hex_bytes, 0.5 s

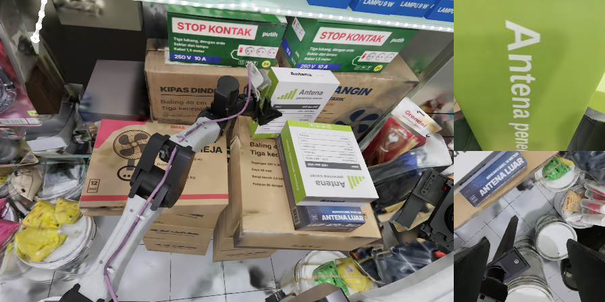R 414 392 139, 33 84 44, 83 -3 -56, 86. L 236 536 572, 95 -8 31, 31 -5 -95, 63. Camera 914, 12 81 57, 99 -15 0

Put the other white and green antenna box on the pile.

80080080080080080001768782480D79F77B7AFBBE
